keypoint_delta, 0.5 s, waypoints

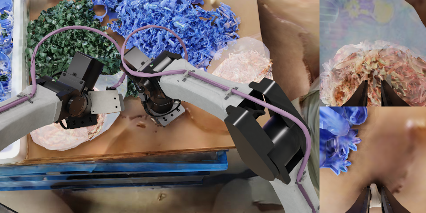R 1 841 299, 0 100 0, 62 0 -79, 12. L -186 820 312, -1 96 29, 18 29 -94, 14. Camera 854, 0 93 36, 100 0 0

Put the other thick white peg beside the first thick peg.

R507466498508500488495500507 L500500500499500504501502496
